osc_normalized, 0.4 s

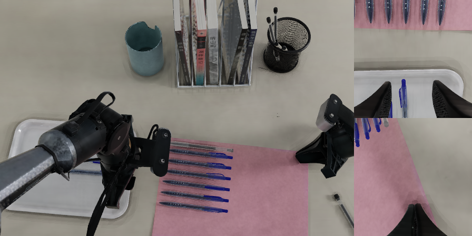R 288 -240 14, -5 69 -72, 80 -40 -45, 0. L 235 110 72, -1 -4 -100, -100 10 0, 42. Camera 3 -4 853, 40 2 -92, 1 -100 -2

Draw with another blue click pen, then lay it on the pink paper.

[0.000, 0.000, 0.000, 0.000, 0.000, 0.000, 1.00, 0.124, 0.240, 0.091, 0.017, -0.003, 0.024, -0.07]
